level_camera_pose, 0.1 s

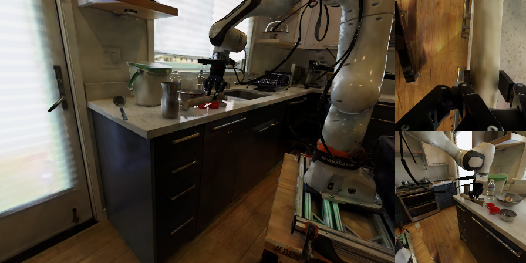R 84 177 991, -15 97 -19, -76 1 65, 35. Camera 267, 2 35 94, 100 -6 0
R521544498485597481424501565035

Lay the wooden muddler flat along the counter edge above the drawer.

R521552501482596480425500567000
